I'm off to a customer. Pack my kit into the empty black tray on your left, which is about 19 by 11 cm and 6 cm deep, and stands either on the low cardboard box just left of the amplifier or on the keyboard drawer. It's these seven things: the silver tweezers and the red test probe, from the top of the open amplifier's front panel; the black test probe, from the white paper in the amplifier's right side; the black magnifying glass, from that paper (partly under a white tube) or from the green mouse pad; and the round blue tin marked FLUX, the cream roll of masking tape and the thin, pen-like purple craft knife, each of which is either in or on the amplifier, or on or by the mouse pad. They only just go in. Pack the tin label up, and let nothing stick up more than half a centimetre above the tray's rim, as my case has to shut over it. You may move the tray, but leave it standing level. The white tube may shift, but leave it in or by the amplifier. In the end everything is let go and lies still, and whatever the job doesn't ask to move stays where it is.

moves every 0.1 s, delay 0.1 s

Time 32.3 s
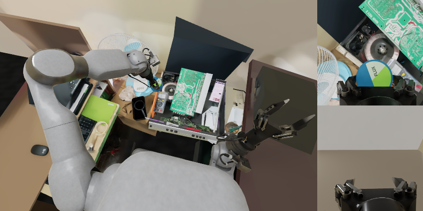C569 R600600283543417535588529461088e553713184 L497723369529594516548500413081e420597310

L469514495497482499490e488498495
L470519496496482501490e498496497
L469520497496483502490
L471520500497482503490
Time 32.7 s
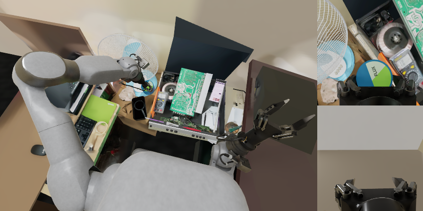C569 R600600283543417535588529461088e553713184 L484730367524595518570496428081e415598309

L471521499496481503490e505502503
L473521499496482504490e511500504
L471519502497482506490
L476521503497484505490
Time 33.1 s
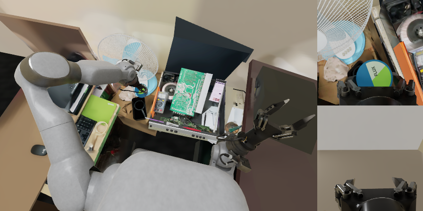C569 R600600283543417535588529461088e553713184 L473738367513598518587498451081e417600310

L480523503497487504490
L486529505499492503490
L491533507500496501490
L493533505499497501490
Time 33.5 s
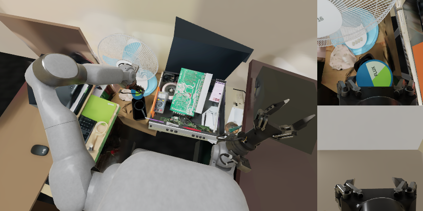C569 R600600283543417535588529461088e553713184 L467750368507598516592500462081e420606313

L494533506
L497535506
L498536506
L498535506
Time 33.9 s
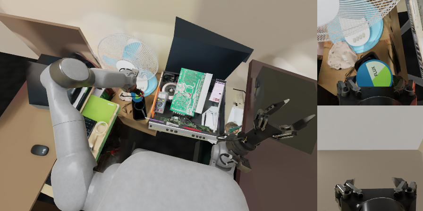C569 R600600283543417535588529461088e553713184 L465766369506599516593500463081e424618317

L498535507
L497535507
L498533506
L499528506
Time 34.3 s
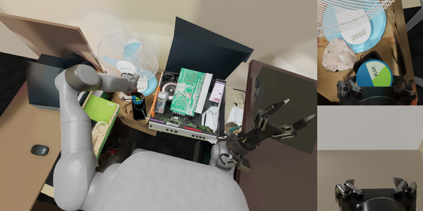C569 R600600283543417535588529461088e553713184 L464778370506599516593500463081e427628319

L499523506e502523500
L499518506e501519500
L499514504
L500508504
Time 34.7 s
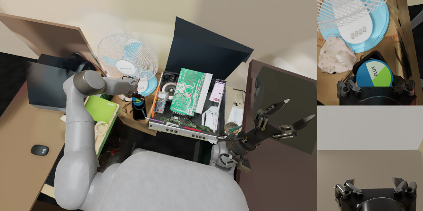C569 R600600283543417535588529461088e553713184 L463787371506599516593500463081e429636319

L501506504
L501506504
L501506503
L501505503
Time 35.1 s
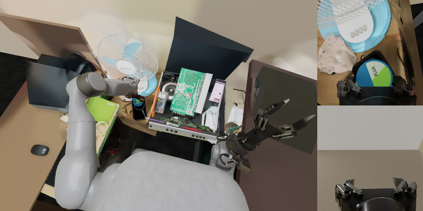C569 R600600283543417535588529461088e553713184 L463790372506599516593500463081e430639319

L501504504
L501504504
L502502504
L502502503
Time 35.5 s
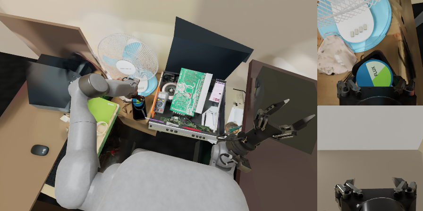C569 R600600283543417535588529461088e553713184 L462792372506599516593501464081e431641319

L501502503
L501501502
L501499503e505497501
L502498503e505497501
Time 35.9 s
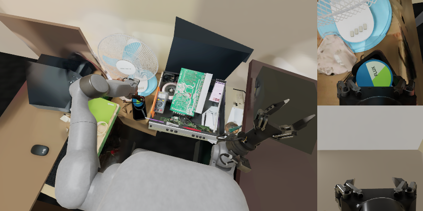C569 R600600283543417535588529461088e553713184 L463793372506599515593500464081e431642319

L501498504
L500497504
L500498503
L500499502
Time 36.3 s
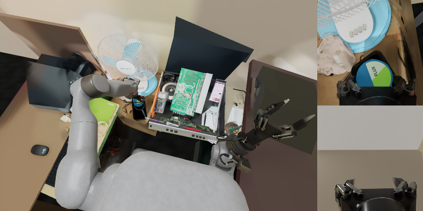C569 R600600283543417535588529461088e553713184 L463792373506599516593500463081e432641319

hold
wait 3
L500510501
L501520501
L500526498501500500490
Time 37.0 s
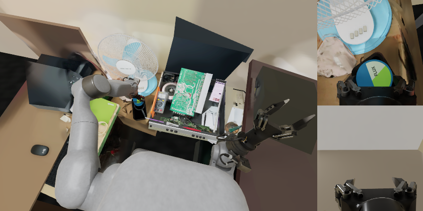C569 R600600283543417535588529461088e553713184 L463795374506598516593500464081e433644319

L500524498
L499519498
L500515499
L500509500
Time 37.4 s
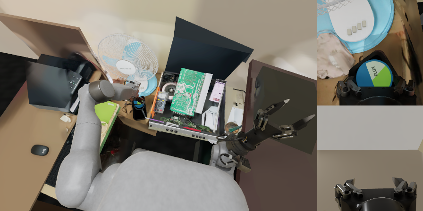C569 R600600283543417535588529461088e553713184 L463803373506598518593501464081e436651318

L500508499
L500508499
L500508497
L500507497e497509497
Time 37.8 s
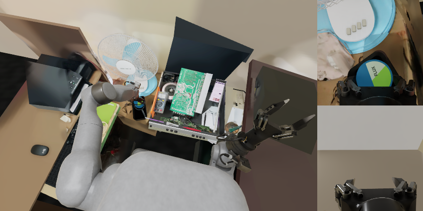C569 R600600283543417535588529461088e553713184 L463806374506598518593501464081e436654317

L500507498e496509497
L499506498
L498506498
L498506499
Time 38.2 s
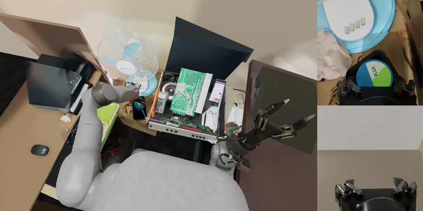C569 R600600283543417535588529461088e553713184 L463807374506598518593501464081e436657316

L499504498
L500502498
L500501498
L500501498
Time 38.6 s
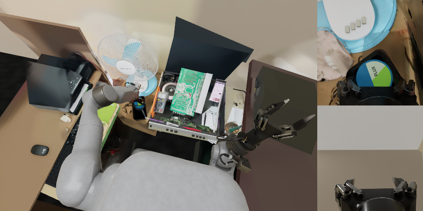C569 R600600283543417535588529461088e553713184 L463808373506598517593500464081e436658316

L500501498
L500501498
L500501498
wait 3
L500500499500500500514
L500500499500500500508
L499500500500500500506
hold
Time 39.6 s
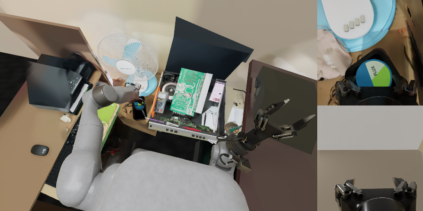C569 R600600283543417535588529461088e553713184 L463809373506598517593500463087e436658316

hold
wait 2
L500491500
L500482499
L501467498
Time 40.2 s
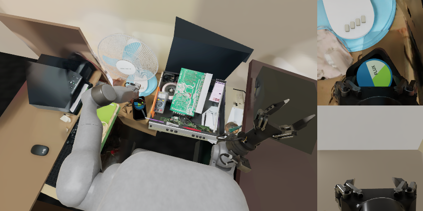C569 R600600283543417535588529461088e553713184 L463805373506598517593501464087e434653317

L502457495
L505447494
L506443491e469454499
L507441490e467456495
